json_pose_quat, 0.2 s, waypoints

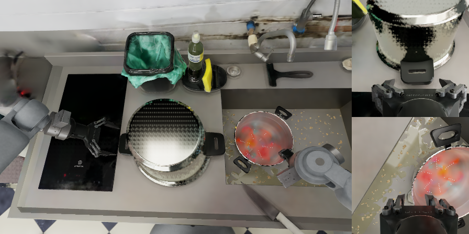R 354 -349 -26, 27 -11 -96, 81 56 17, 46. L 401 280 55, -1 -69 -72, -100 0 2, 101. Camera 150 -1 858, 40 7 -91, 3 -100 -7
{"right": {"position": [0.354, -0.349, -0.026], "rotation": [0.148, 0.470, 0.870, 0.015], "gripper": 0.046}, "left": {"position": [0.401, 0.280, 0.055], "rotation": [0.269, 0.661, -0.652, 0.255], "gripper": 0.101}}

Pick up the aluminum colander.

{"right": {"position": [0.360, -0.353, -0.050], "rotation": [0.148, 0.466, 0.872, 0.014], "gripper": 0.045}, "left": {"rotation": [0.269, 0.661, -0.652, 0.256], "gripper": 0.102}}
